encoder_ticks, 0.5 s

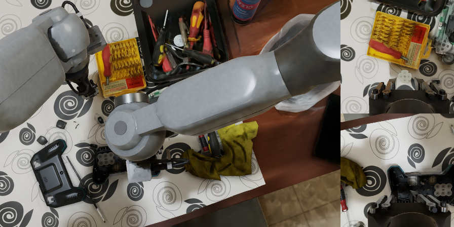R joints 23 74 -86 98 -6 -8 -65, 350 35 19, 0 0 -100, 18 98 0, 26. L joints -41 -83 120 -69 -78 32 34, 533 107 38, -1 -1 -100, -98 -18 1, 41. Camera 231 11 999, 19 -6 -98, -33 -95 0
2309,2891,1072,3166,1982,1958,1309,26,1581,1105,3419,1261,1162,2409,2440,41

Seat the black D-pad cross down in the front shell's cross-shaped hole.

2305,2892,1070,3165,1979,1958,1312,22,1581,1105,3419,1261,1162,2409,2440,41
